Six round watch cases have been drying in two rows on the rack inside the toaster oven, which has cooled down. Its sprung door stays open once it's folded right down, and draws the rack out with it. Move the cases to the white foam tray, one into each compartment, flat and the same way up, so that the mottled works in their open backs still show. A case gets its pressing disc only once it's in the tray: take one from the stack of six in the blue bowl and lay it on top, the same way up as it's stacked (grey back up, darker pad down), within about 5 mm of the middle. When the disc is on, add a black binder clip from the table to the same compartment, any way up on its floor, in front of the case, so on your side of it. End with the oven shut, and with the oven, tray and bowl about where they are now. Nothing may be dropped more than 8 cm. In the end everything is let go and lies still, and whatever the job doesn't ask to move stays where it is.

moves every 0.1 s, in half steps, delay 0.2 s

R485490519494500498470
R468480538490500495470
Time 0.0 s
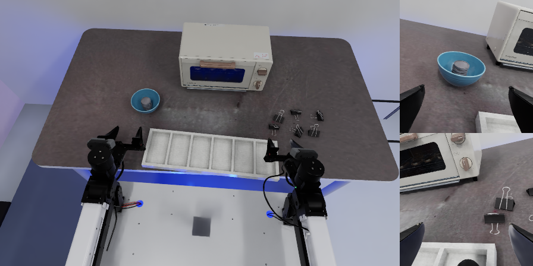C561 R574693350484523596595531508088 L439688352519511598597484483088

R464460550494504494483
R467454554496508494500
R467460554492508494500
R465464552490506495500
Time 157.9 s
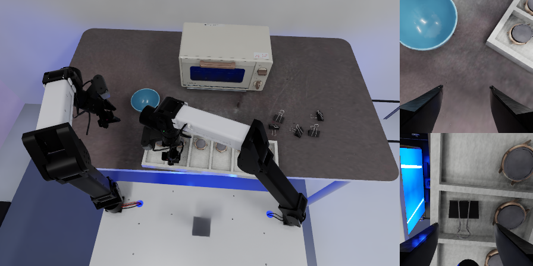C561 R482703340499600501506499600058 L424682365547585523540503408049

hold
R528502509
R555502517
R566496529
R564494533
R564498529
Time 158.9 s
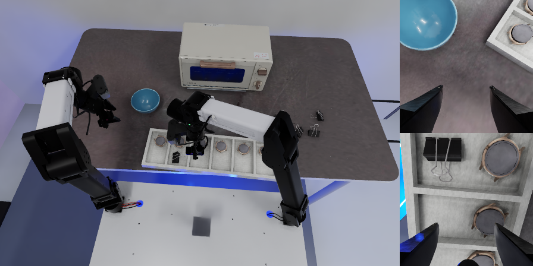C561 R505704347501600500507499600058 L424682365547585523540503408049

R565498527
R563498525
R563498525
R563496525
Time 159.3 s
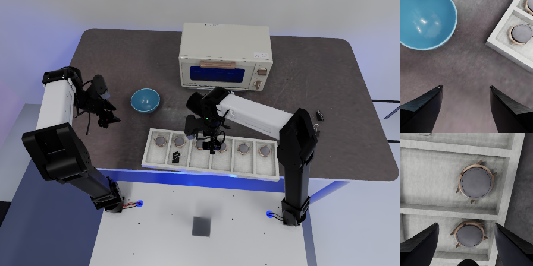C561 R519704352501600501507499600058 L424682365547585523540503408049

R565498525
R565498523500500504500
R565498523
R563496523
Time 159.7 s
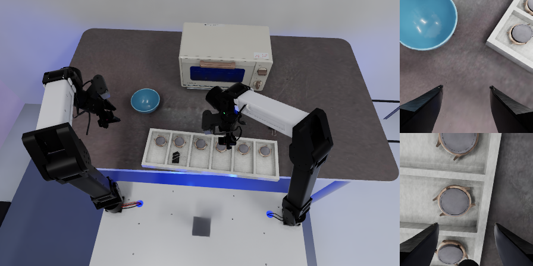C561 R532704357501600501508499600058 L424682365547585523540503408049

R565498523
R565498523
R565498523
R563496523
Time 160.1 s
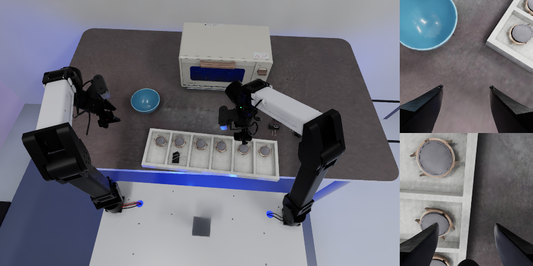C561 R546704361501600501509499600058 L424682365547585523540503408049

R563496523
R565498523
R565498523502498502500
R565498523
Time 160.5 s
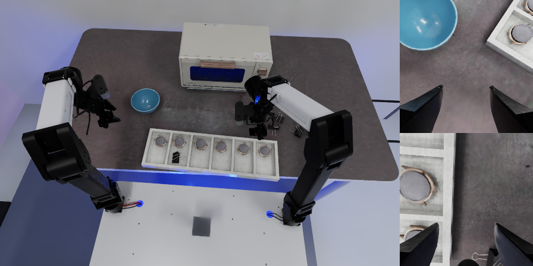C561 R560704366501600501509499600058 L424682365547585523540503408049

R565498523
R567498525
R565498525
R565498523
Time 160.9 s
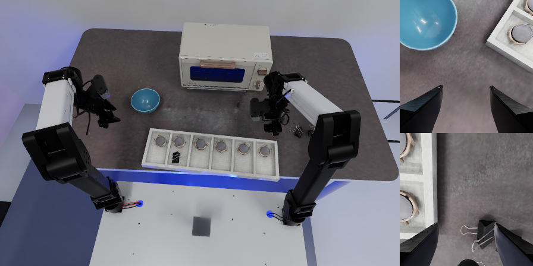C561 R574704371501600501509499600058 L424682365547585523540503408049

R565498521
R565498521
R563498521
R563498519
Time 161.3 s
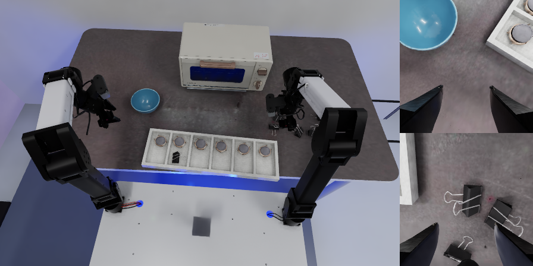C561 R588704376501600502509498600058 L424682365547585523540503408049

R563498519
R565498519
R565500519
R563500519
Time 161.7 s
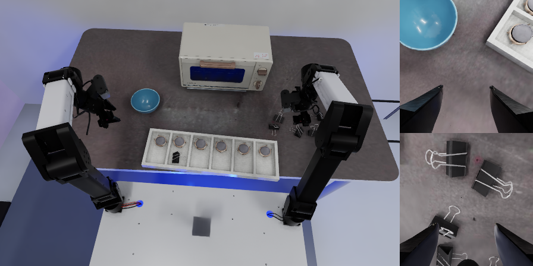C561 R602704380501600502509498600058 L424682365547585523540503408049

R561500519
R563498519
R563498519
R534500508
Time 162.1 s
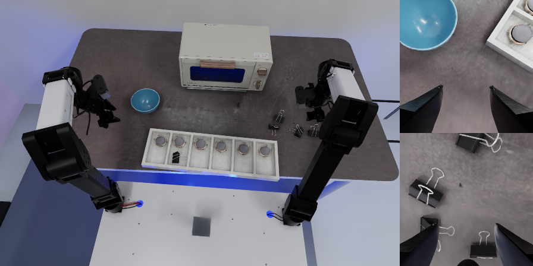C561 R615704385501600502508498600058 L424682365547585523540503408049

R528500507
R531498510
R536500508
R522502501
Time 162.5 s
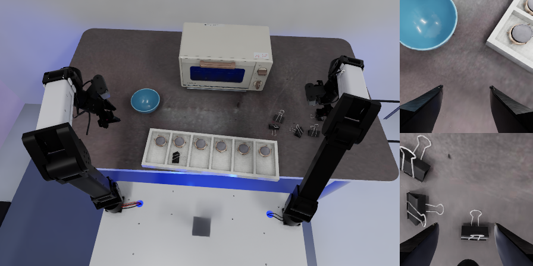C561 R624704388501600502508498600058 L424682365547585523540503408049

R514500503
R512500505
R514500503
R512502499
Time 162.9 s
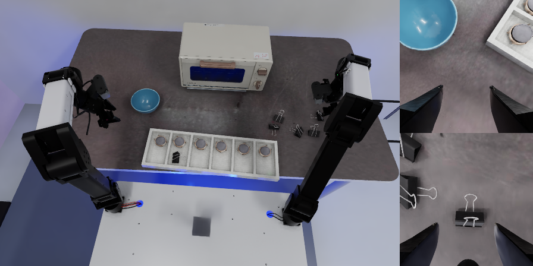C561 R629704390501600502507498600058 L424682365547585523540503408049

R510500499
R510500501
R508500502
R504502500
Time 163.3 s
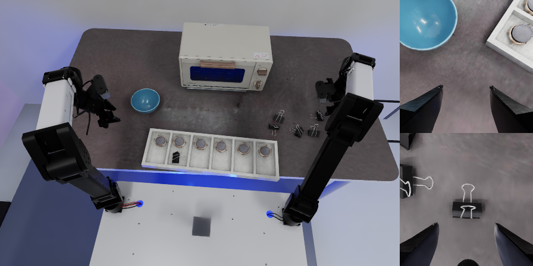C561 R632704390501600502508498600058 L424682365547585523540503408049

hold
R496502498
R496500498
R496500498
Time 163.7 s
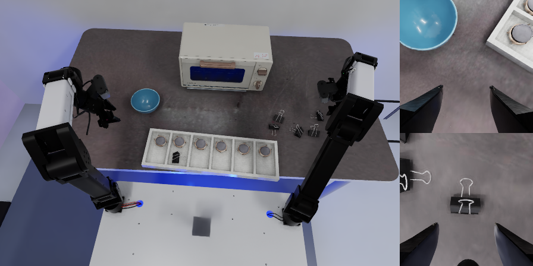C561 R633704391501600502508498600058 L424682365547585523540503408049

hold
hold
hold
R500522498500504498500
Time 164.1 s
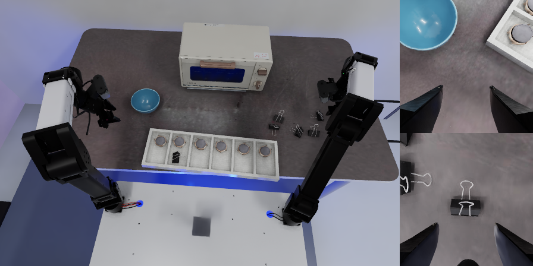C561 R633704390500600501507499600058 L424682365547585523540503408049

R500544496500508498500
R502550500502508498500
R506542506504506496500
R506534508504504496500
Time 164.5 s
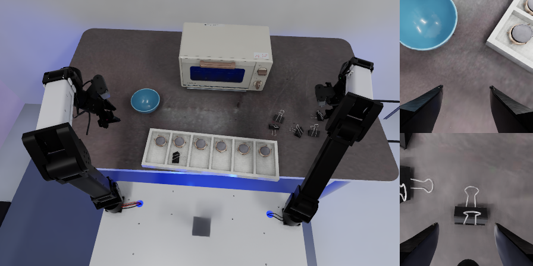C561 R632712389499600499510501599058 L424682365547585523540503408049

R504530506
R504520504502502498472
R502508504500502498472
R502500504500502498484
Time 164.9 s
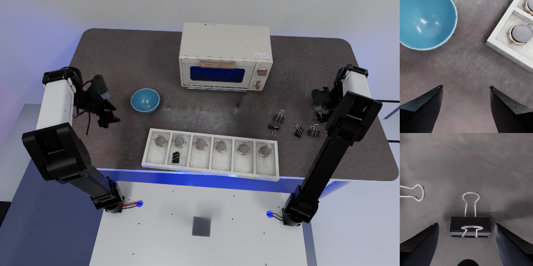C561 R632718389499600501511499599046 L424682365547585523540503408049

R502500502500502498491
R502500500500500498491
R502500500500500498491
R502474500
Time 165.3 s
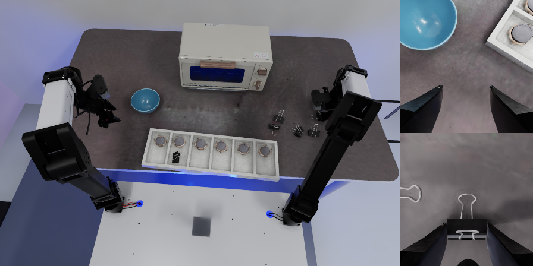C561 R633718390499600501512499599040 L424682365547585523540503408049

R502446500
R500426498
R498422496
R498452494
R498482492
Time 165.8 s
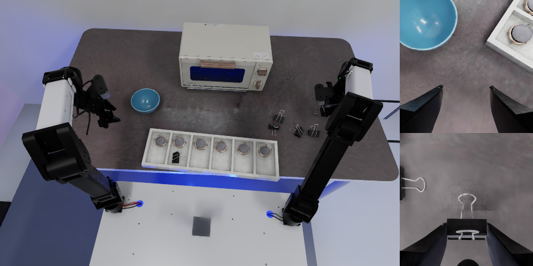C561 R633706391500600502512498599040 L424682365547585523540503408049

R500498494
hold
hold
hold
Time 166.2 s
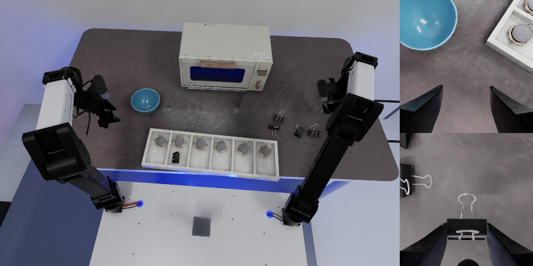C561 R633704390500600501512499599040 L424682365547585523540503408049

hold
R473500489
R449502479
R433498479504498500490
R433496483
R433498481504498500490
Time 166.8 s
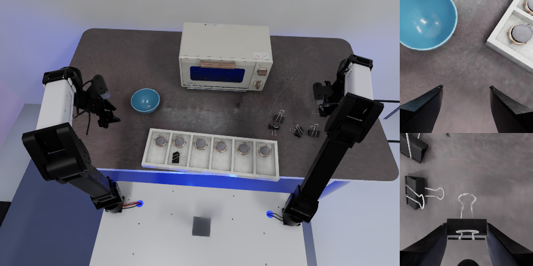C561 R625705385500600499511501599040 L424682365547585523540503408049

R433498479
R433498479
R433498479
R433498479504500498490
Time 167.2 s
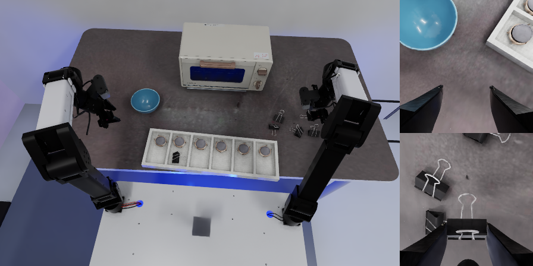C561 R612705380499600499509501600040 L424682365547585523540503408049

R433498479
R433498479504500500490
R433498477
R433498477504500500490
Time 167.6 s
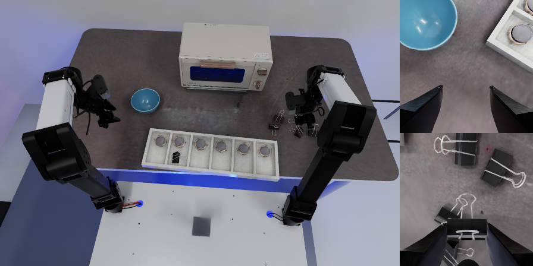C561 R598705375500600500507500600040 L424682365547585523540503408049

R433498477
R433498477
R433498479504500500490
R433500479
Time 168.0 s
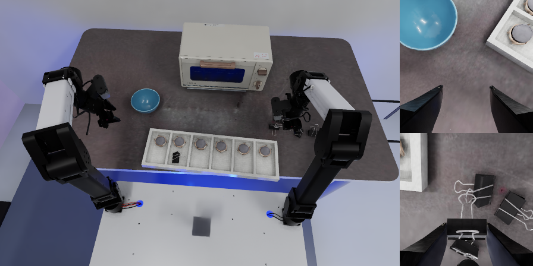C561 R585705370500600500506500600040 L424682365547585523540503408049

R433500477
R433498475504502502490
R433496477504500502490
R431498477
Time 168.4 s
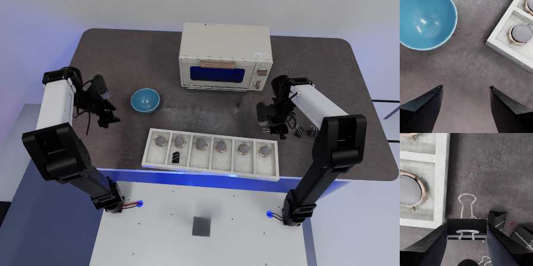C561 R572705364500600500504500600040 L424682365547585523540503408049

R431498477
R431498475502502502490
R431498475
R431498475
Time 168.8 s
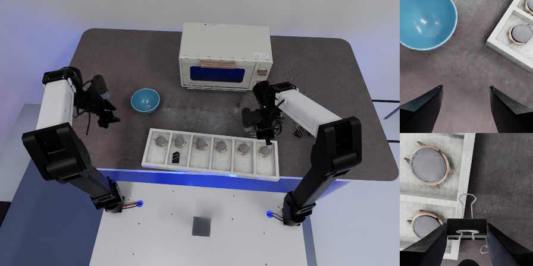C561 R558705359500600500502500600040 L424682365547585523540503408049

R431498475502502502490
R431498475
R431498477502500502490
R431498475
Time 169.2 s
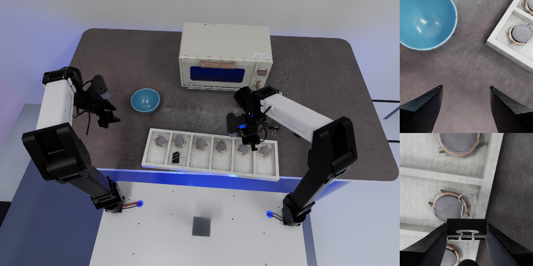C561 R545706354499600500501500600040 L424682365547585523540503408049

R431498475
R431498475502502502490
R431498475
R431498475502500500490
